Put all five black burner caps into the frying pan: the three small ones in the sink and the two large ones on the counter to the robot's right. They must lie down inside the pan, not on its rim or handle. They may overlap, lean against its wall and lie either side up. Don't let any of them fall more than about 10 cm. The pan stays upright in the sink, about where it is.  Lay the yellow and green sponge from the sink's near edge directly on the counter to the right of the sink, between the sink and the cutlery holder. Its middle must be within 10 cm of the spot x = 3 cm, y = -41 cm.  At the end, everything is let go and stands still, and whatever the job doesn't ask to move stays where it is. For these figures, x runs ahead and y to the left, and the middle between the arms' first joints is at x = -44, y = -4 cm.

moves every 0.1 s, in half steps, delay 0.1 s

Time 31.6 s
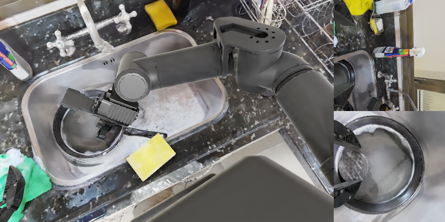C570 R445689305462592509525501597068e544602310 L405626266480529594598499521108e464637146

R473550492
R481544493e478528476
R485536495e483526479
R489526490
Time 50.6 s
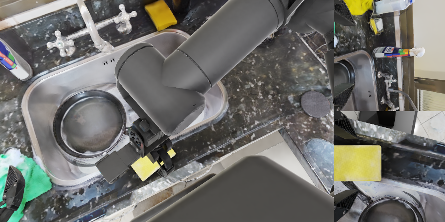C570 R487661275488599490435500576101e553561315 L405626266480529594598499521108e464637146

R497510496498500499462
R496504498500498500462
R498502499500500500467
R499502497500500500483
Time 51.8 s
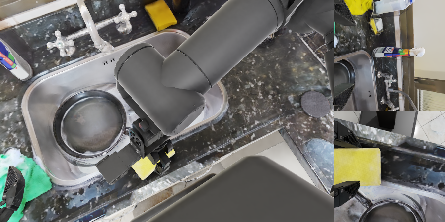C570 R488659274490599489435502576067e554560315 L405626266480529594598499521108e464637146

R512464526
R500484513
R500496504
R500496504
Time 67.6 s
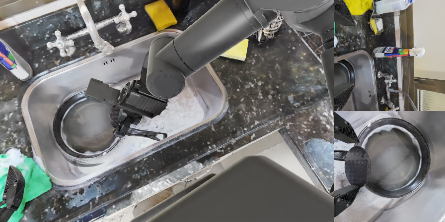C570 R461678309459591508520500598087e549563314 L405626266480529594598499521108e464637146

R434538491
R436538490
R439540493e456560481
R447542495e464568483
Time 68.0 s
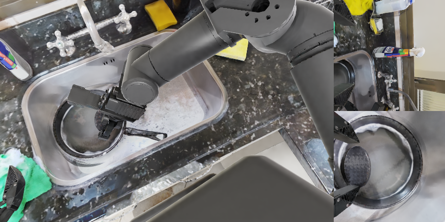C570 R448685308459591508520500598087e540573312 L405626266480529594598499521108e464637146

R466530493
R473526492
R472524498
R473526496e486546487
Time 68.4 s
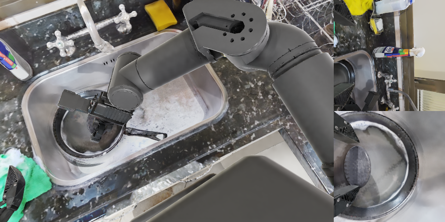C570 R440692307458591508520501598087e534583309 L405626266480529594598499521108e464637146

R486518498e498544495
R494508495497502501516
R500500500499502502516
R505476504502500501514
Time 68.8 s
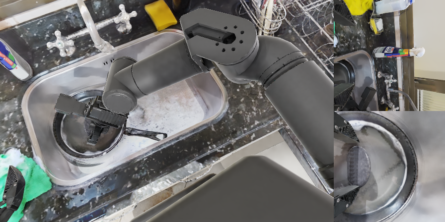C570 R438694307459591508520500598092e533588308 L405626266480529594598499521108e464637146

R506458501500500500507
R503464504e519498511
R500484504e514512507
R502502496
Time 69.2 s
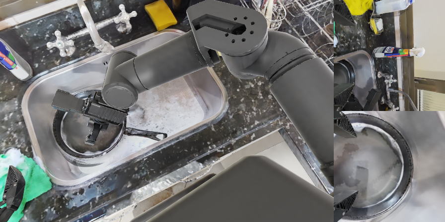C570 R438688307458591509520500598102e535586309 L405626266480529594598499521108e464637146

hold
R503500504
R503500504
hold
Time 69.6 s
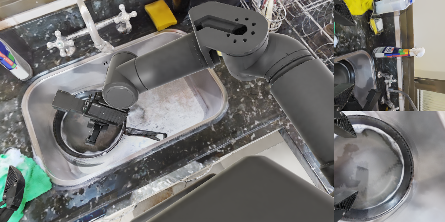C570 R439689307458591508520500598102e536587309 L405626266480529594598499521108e464637146

hold
hold
R520468494
R542436486
R554416499
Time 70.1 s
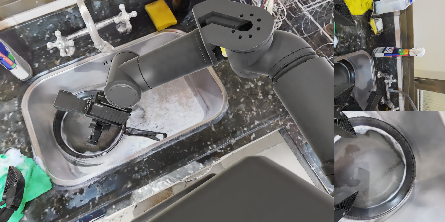C570 R443683305459591508521500598102e541585312 L405626266480529594598499521108e464637146

R560414508e580470533
R567418523e586474529
R567422523
R556436522
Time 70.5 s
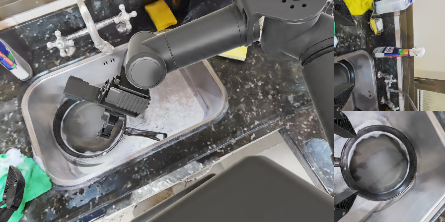C570 R455670307459591508520500598102e553579317 L405626266480529594598499521108e464637146

R543446520
R522470510
R506488505
hold
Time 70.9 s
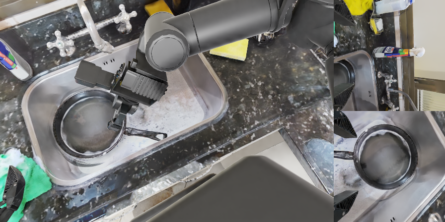C570 R462661311459591508520500598102e562574319 L405626266480529594598499521108e464637146

hold
hold
hold
hold
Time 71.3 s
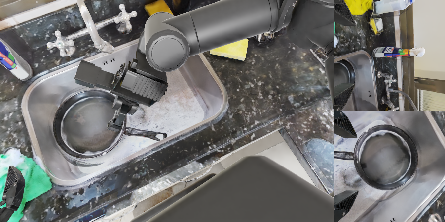C570 R462661311458591508520500598102e562574319 L405626266480529594598499521108e464637146

hold
hold
hold
hold
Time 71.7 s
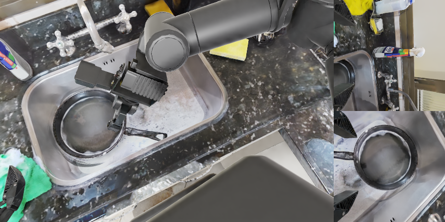C570 R462661310458591508520500598102e562574319 L405626266480529594598499521108e464637146

hold
hold
hold
hold
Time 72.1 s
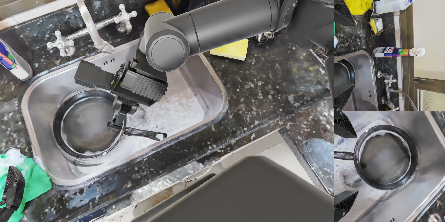C570 R462661310458591508520500598102e562574319 L405626266480529594598499521108e464637146

done
